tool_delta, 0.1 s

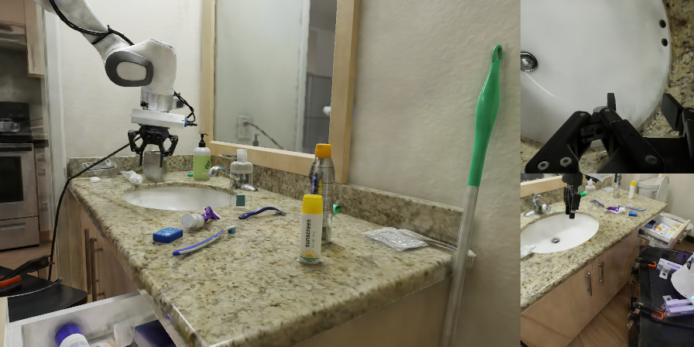R -321 135 1021, -18 96 23, -96 -11 -27, 53. Camera 235, 0 15 99, 100 -3 0

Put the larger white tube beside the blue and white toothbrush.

R463505512503490491501
